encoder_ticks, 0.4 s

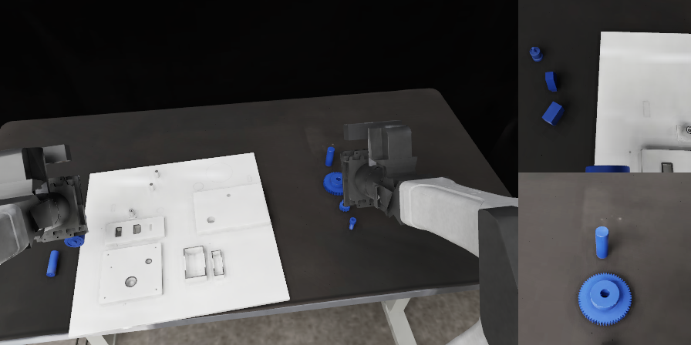R joints 0 83 43 1 0 0, 376 -253 85, 78 0 -63, 0 -100 -1, 33. L joints 4 85 49 -10 0 0, 368 280 85, 69 5 -72, 8 -100 0, 30. Camera -117 0 707, 68 -9 -73, -14 -99 -1
2043,2993,2537,2061,2046,2049,33,2096,3016,2611,1929,2049,2049,30

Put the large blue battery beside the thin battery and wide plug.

2043,2993,2537,2061,2046,2049,33,2207,3070,2680,1934,2138,2144,0
